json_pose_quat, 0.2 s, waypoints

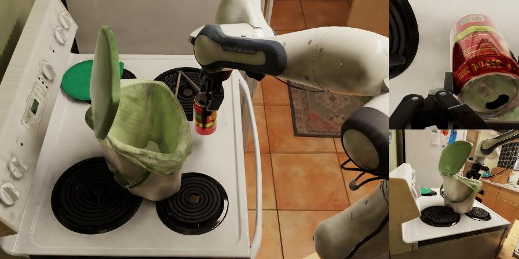R 519 130 154, 6 22 -97, -96 28 0, 65. Camera -252 527 1054, 59 -28 -76, -43 -90 0
{"arm": {"position": [0.519, 0.130, 0.154], "rotation": [0.090, -0.596, 0.795, 0.068], "gripper": 0.065}}

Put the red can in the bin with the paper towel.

{"arm": {"position": [0.519, 0.131, 0.157]}}
